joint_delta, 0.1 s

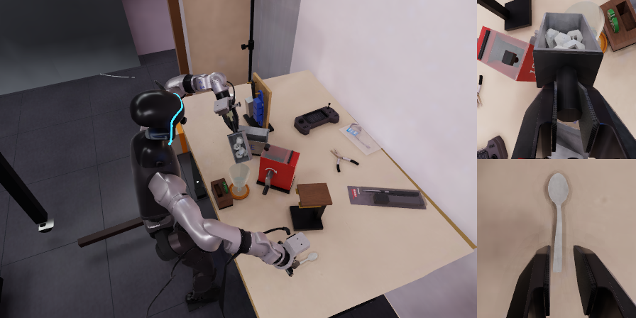R joints -61 -85 79 31 85 23 18, 319 -385 42, 58 -5 -81, 10 -98 14, 21. L joints -93 73 -48 -7 -35 21 -76, 281 66 243, 12 -62 -77, -86 32 -39, 17. Camera 29 -636 965, 23 60 -77, 93 -36 0

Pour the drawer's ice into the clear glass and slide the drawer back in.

R500500500500500500500499 L437462466479586501474483
